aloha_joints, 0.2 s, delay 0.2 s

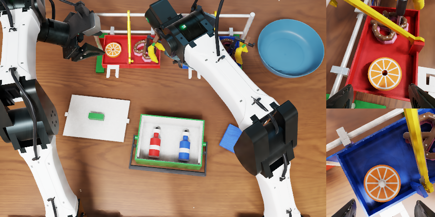R joints 36 128 125 -74 26 60, 440 -42 166, 40 -25 -88, -50 -87 2, 55. L joints 10 133 124 -81 51 90, 472 212 166, 15 -75 -64, -98 -18 -2, 55. Camera 28 32 901, 33 1 -94, 1 -100 -1
[0.183, 2.330, 2.164, -1.409, 0.882, 1.575, 0.61, 0.624, 2.240, 2.185, -1.294, 0.448, 1.049, 0.60]

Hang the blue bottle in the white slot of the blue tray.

[0.194, 2.308, 2.132, -1.394, 0.882, 1.550, 0.60, 0.642, 2.244, 2.213, -1.327, 0.444, 1.065, 0.59]
